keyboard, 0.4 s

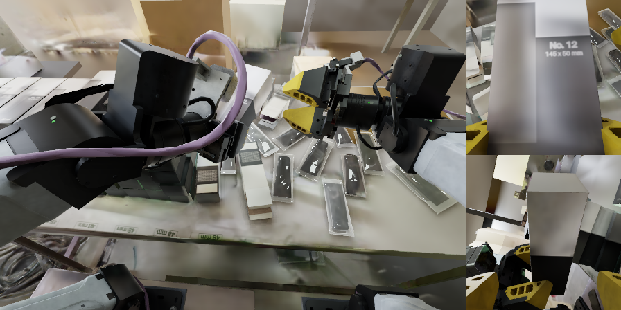R 95 248 317, -93 8 35, 18 95 27, 72. L -27 274 290, 45 54 71, 85 0 -53, 57. Camera 550, -3 78 63, 100 4 0

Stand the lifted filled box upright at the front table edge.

R> x1 L> w1 x5
